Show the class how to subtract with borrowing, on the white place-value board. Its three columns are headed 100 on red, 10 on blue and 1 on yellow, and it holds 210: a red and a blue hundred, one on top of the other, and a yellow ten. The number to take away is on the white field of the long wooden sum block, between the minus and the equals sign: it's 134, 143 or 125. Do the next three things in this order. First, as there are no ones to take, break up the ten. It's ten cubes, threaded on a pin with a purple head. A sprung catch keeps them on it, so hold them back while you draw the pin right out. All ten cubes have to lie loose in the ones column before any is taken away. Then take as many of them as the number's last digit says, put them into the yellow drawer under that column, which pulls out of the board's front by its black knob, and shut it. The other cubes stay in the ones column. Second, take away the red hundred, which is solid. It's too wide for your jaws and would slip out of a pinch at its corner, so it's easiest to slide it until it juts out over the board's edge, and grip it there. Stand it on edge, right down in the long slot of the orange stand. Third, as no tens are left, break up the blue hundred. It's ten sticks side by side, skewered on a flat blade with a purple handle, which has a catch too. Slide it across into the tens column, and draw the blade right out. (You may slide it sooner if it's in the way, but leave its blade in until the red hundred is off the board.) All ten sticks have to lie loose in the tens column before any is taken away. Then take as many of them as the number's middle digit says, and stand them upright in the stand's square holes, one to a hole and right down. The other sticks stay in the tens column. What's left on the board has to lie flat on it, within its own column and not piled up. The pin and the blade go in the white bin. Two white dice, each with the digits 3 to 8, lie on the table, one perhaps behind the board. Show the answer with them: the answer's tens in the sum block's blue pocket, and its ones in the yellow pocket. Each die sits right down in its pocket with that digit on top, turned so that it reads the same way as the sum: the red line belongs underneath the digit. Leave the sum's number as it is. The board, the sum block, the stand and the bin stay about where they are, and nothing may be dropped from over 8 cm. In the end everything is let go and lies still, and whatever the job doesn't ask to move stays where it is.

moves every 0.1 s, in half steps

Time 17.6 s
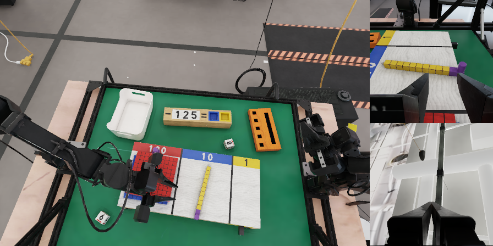C564 R576623307431438536482466408000 L498668269590540483483495402030

L552550436507514514500
L543548445508512511500
L534542457505510509500
L524532469504508507500
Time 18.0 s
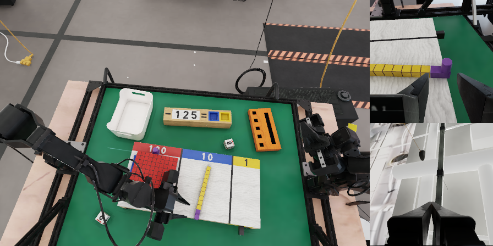C564 R576623307431438536482466408000 L506677259585547477476498403030

L515522481502504504500
L506510490
L501504497
hold
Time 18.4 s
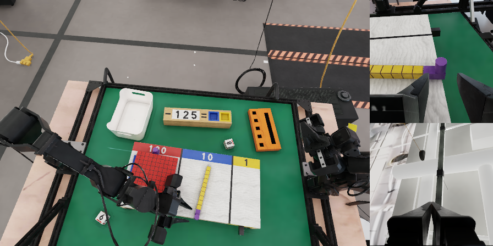C564 R576623307431438536482466408000 L507679257584548477474498403030

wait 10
L514502497
L541506487501502497500
L548510488
L528506492
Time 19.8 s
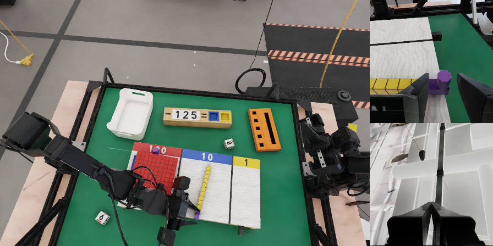C564 R576623307431438536482466408000 L513681256585548476474499403030

L507502496
hold
hold
hold
L501500502499500498469
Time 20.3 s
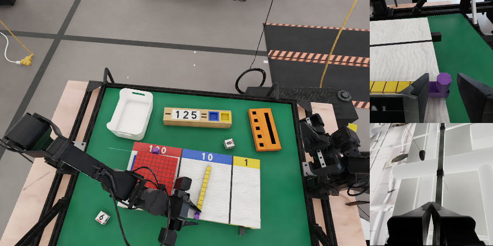C564 R576623307431438536482466408000 L514681256585548476474499404025

L501500502499500498469
L499500498499502498481
L499502498500500500487
L500500500500500500487
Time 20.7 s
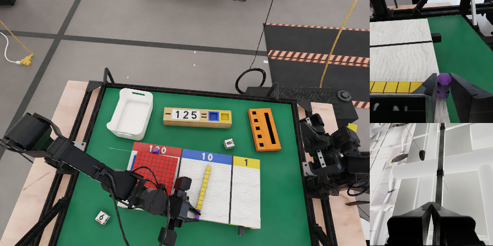C564 R576623307431438536482466408000 L514681256585547476474499404013

L501500502500500500487
hold
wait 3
L500486500
L498474501
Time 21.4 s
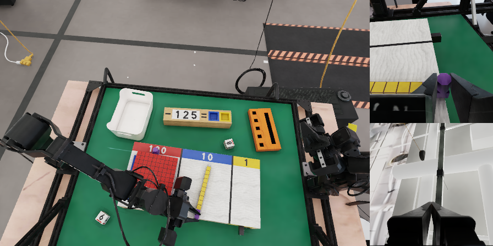C564 R576623307431438536482466408000 L514680256585547476474499404013

L535450497
L570430495
L587420493
L587422493
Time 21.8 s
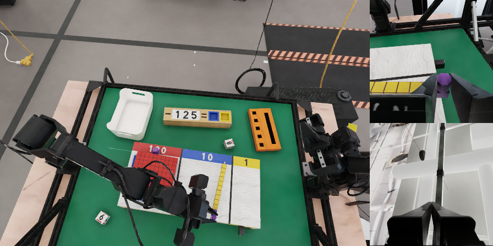C564 R576623307431438536482466408000 L525669255585547476474498404013

L552454495
L517482498
hold
hold
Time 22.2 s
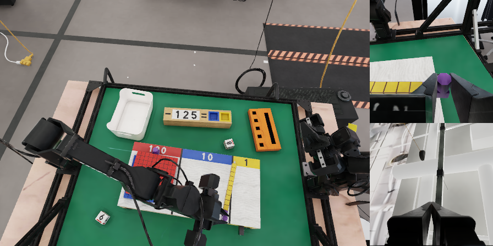C564 R576623307431438536482466408000 L532664254584548476473498404013

hold
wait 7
L520512496
L567546489499504498490
L602578487502508499490
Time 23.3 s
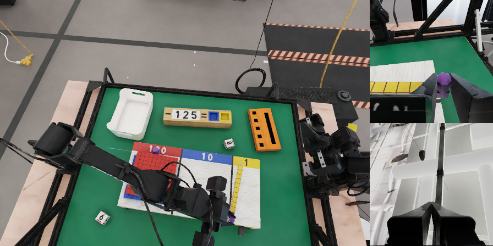C564 R576623307431438536482466408000 L540669253585547474472498404013

L587574493502506499490
L542536498
L509510500
L499500498
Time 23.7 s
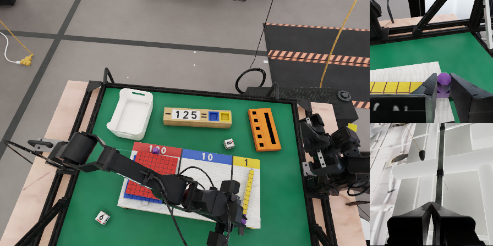C564 R576623307431438536482466408000 L548677252584547473470499405013

hold
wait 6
L500506500
L502524499
L500528500
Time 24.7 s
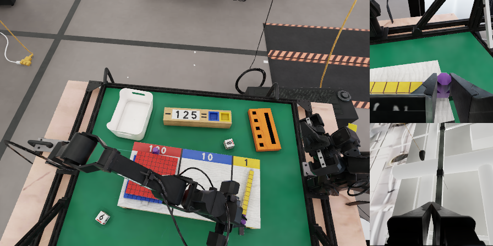C564 R576623307431438536482466408000 L548679252584547473470499405013

L500518500
hold
hold
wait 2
R493504499498498496500
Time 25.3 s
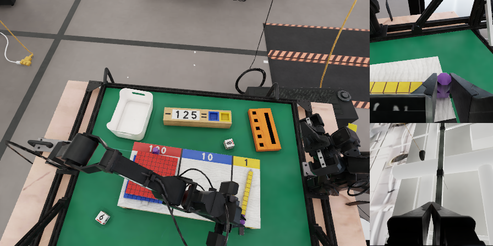C564 R576623307431438536482466408000 L548681252584547473470499405013

R476514497490494490500
R454524490481486481500
R436536482476480472500
R425550470473478462500
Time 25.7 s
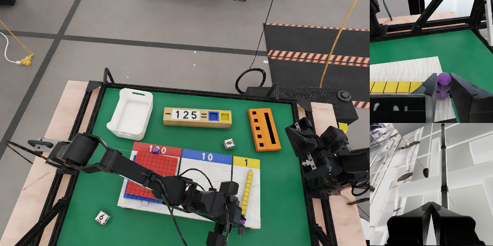C564 R566628305418454535486457411000 L548681252584547473470499405013

R424562454473478453500
R430568440477478449500
R442570429484480449500
R458566425491482453500
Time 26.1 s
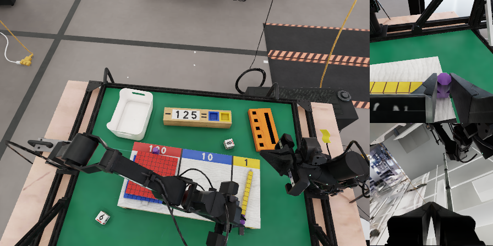C564 R553642292404490525482450415000 L548681252584547473470499405013

R473562428496484454500
R486550439503488462500
R495538453505492470500
R498522471503496485500
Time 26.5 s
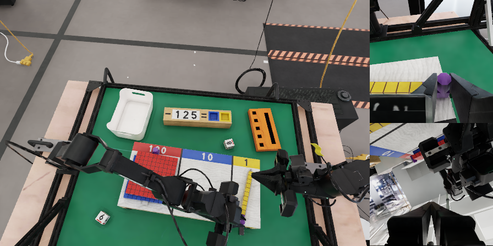C564 R549653281403516518477457413000 L548681252584547473470499405013

R499506489502498495500
hold
hold
hold
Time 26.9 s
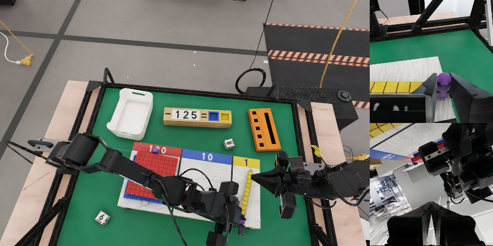C564 R549654281403517518476457413000 L548681252584547473470499405013

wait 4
R499506494502498495500
R492520477507492483500
R486542456514486467500
R485558438521482455500
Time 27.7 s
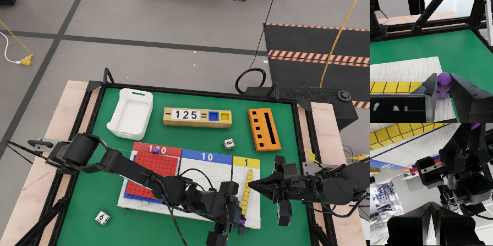C564 R547659274406531513477467408000 L548681252584547473470499405013

R490566430526478447500
R499568430528478447500
R508564439528480451500
R511552453525484462500
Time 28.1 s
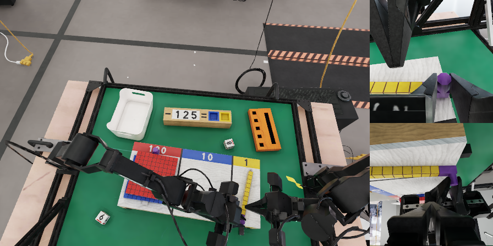C564 R548672261420560509484493402000 L548681252584547473470499405013

R508532473517490477500
R503512489507496492500
hold
hold
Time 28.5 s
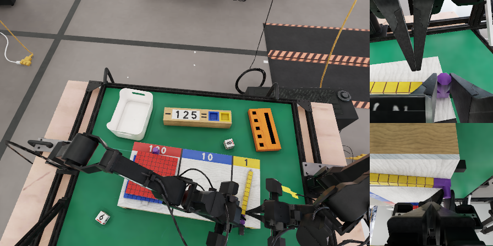C564 R549675259424564509487499401000 L548681252584547473470499405013

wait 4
R499510503
R499516503502500499500
R500520504
R501512502
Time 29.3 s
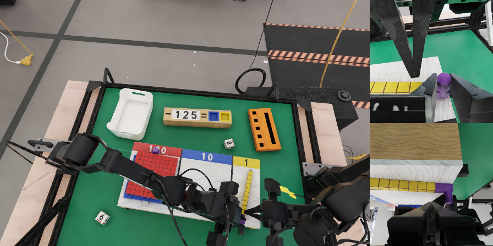C564 R549678259424565510487500401000 L548681252584547473470499405013

R502514504
R501514502
R501516502
R499514503
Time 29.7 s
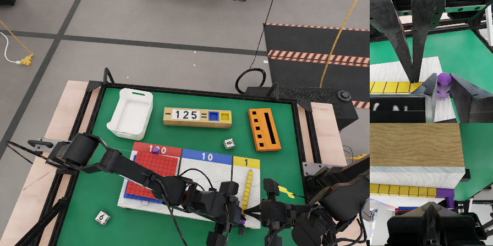C564 R549680260424564510487500401000 L548681252584547473470499405013

R500514504
R501510502
R502510499
R502508499
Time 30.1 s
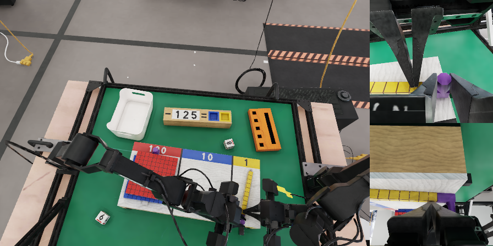C564 R549682260424565510487500401000 L548681252584547473470499405013

R502510499
R501510502
R503512501
R503512501
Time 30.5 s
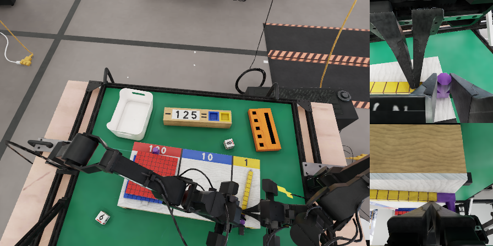C564 R548682260423563510486499401000 L548681252584547473470499405013

R503516501
R504518503
R505518502
R505518502
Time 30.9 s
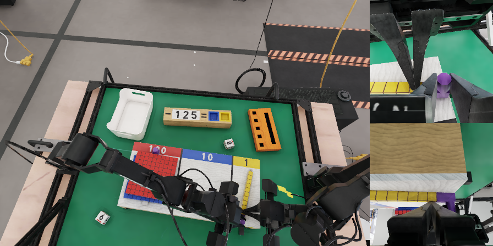C564 R548682260422562510486498401000 L548681252584547473470499405013

R505518502502500495500
R505516502
R505514502
R505514502
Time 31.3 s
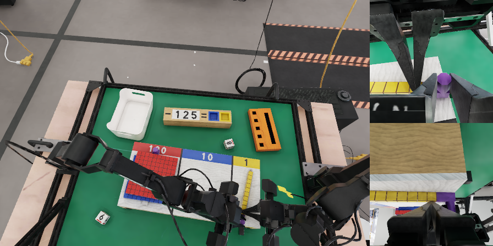C564 R547682260421561510485497401000 L548681252584547473470499405013

R507514501
R505514502
R505512502
R506514503
R505512502
R507512501
R505512502
R506514499
R505514502
R505512502
R506514503
R505514502 L497500495
R507512501 L497500490
R507512501 L495500487
R505514502 L496498488
R505512502 L494500480
